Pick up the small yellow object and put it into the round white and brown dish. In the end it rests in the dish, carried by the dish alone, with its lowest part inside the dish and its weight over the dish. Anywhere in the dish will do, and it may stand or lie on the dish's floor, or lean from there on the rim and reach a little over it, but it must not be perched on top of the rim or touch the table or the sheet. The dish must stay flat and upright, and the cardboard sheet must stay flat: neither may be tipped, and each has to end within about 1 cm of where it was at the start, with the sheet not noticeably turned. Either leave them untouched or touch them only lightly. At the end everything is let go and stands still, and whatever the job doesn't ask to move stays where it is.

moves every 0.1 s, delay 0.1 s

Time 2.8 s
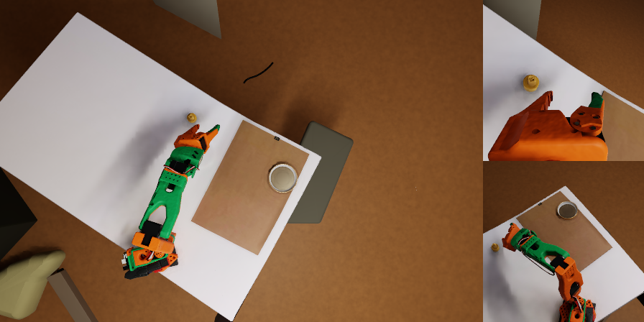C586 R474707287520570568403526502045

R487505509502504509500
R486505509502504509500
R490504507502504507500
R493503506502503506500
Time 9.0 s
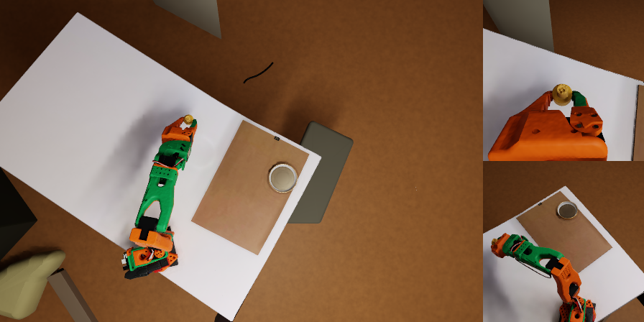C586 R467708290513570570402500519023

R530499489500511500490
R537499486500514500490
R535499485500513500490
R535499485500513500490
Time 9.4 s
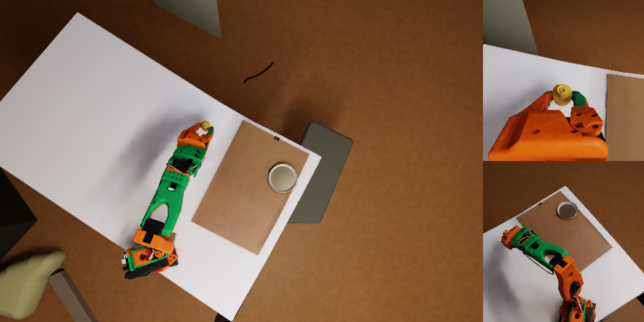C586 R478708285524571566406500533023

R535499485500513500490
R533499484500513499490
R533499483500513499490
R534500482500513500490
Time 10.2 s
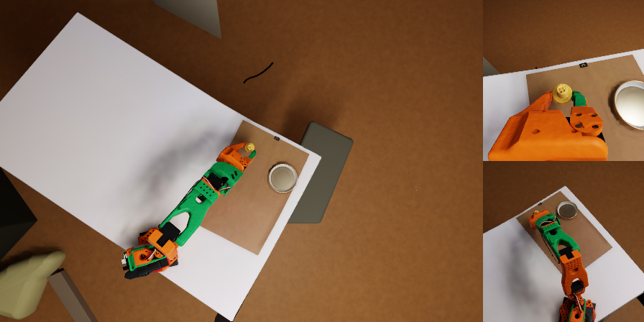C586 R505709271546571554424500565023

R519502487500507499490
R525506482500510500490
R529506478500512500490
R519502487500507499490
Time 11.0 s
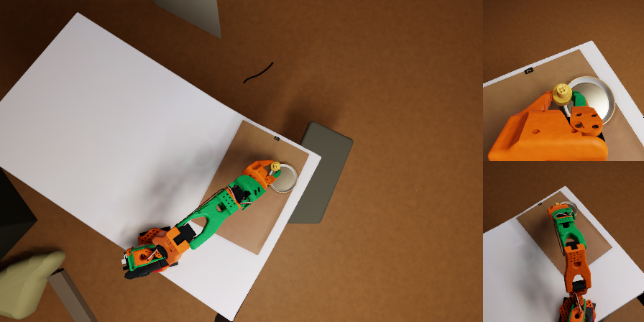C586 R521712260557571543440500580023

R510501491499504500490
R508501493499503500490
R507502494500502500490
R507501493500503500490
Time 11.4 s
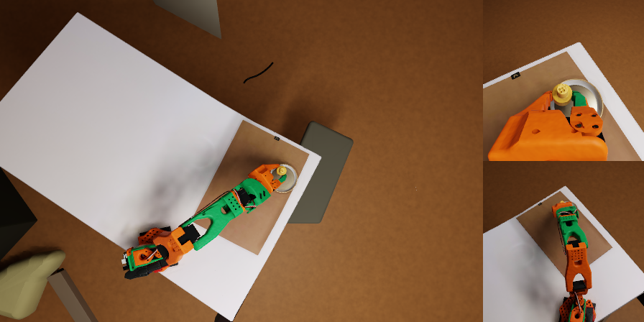C586 R524713258559570540444500583023

R507500493
R507500494500503500490
R505500495
R502501496
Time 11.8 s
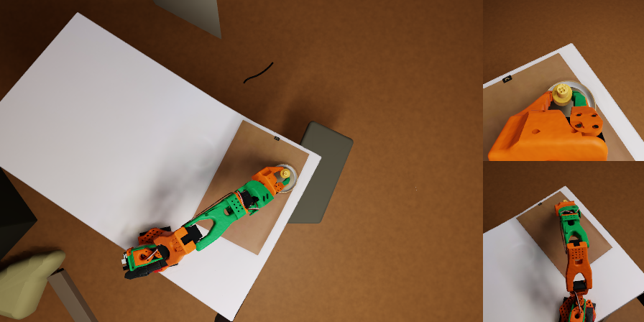C586 R526713256560570538446500584023

R501500498
R501500498
R501500498
R501500498
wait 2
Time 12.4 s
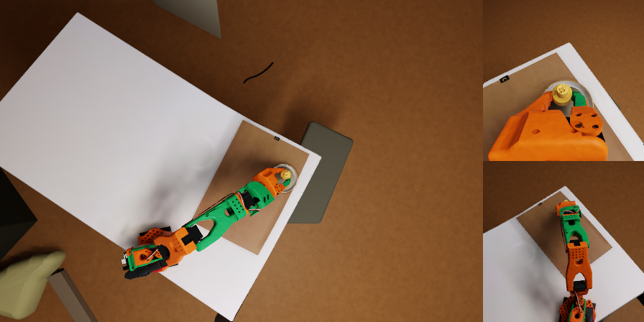C586 R527713256560570538447500585023

hold
hold
R497503498
R494504496
R494507495
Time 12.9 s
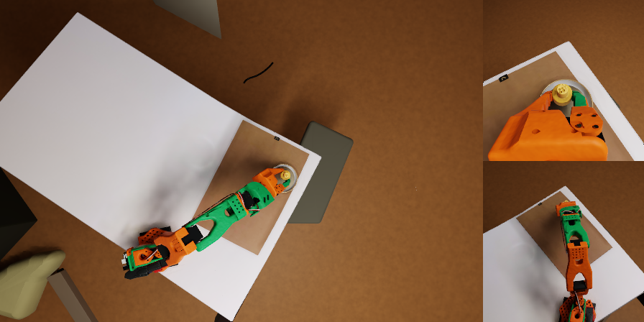C586 R525716254559572537447500585023

R497505497
R499506499
R500507500
R500505500
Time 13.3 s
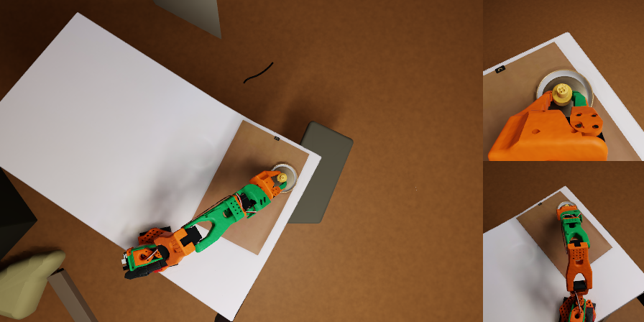C586 R525717254560571537447500585023

R499505500
R499502501500499500514
R498501502500499500514
R497492503500498499511
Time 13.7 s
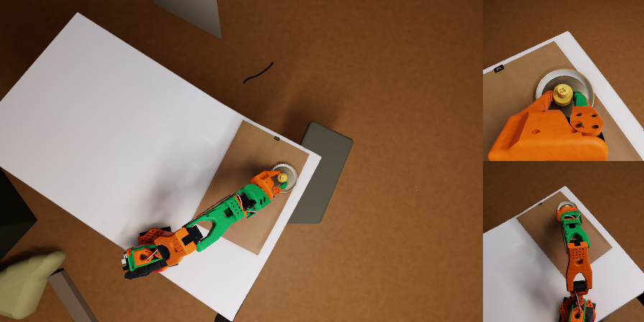C586 R525718254560571537447500585033

R496486502
R491473499
R485465494
R485466493
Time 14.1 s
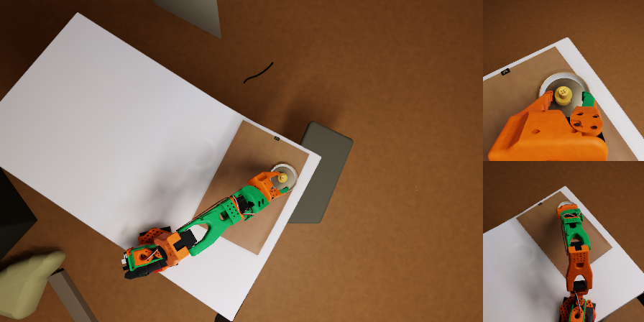C586 R523710253561570538447500585035

R486473494
R491486497
R497496501
R498502501
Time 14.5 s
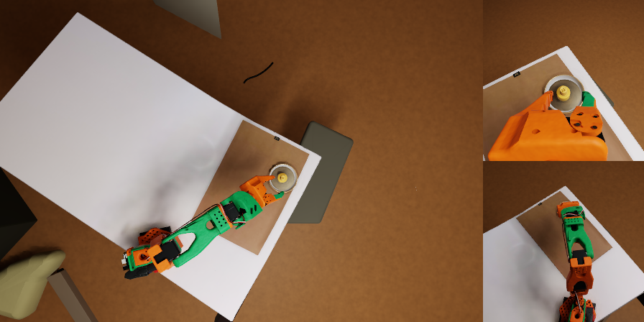C586 R519700250561569538447500585035

R498501501
hold
R498501501
R498501501
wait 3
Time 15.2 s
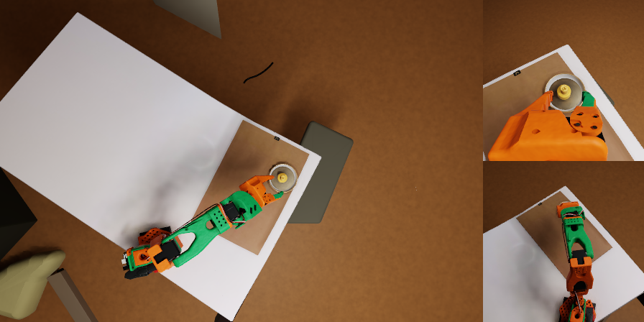C586 R519701251561570538447500585035

hold
hold
hold
hold
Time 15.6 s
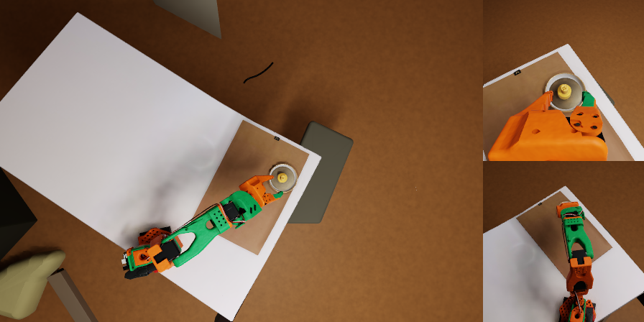C586 R519701251560570538447500585035

hold
hold
hold
hold
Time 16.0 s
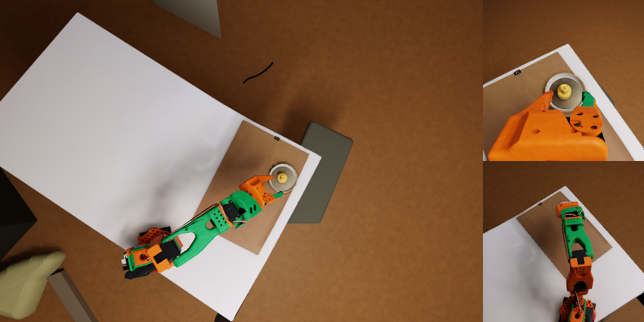C586 R519701251560570538447500585035

hold
hold
hold
hold
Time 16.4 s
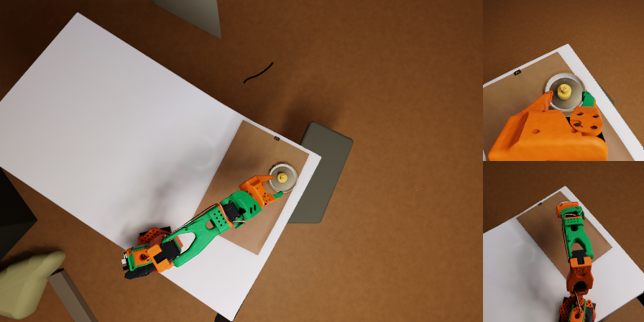C586 R519701251560570538447500585035

done
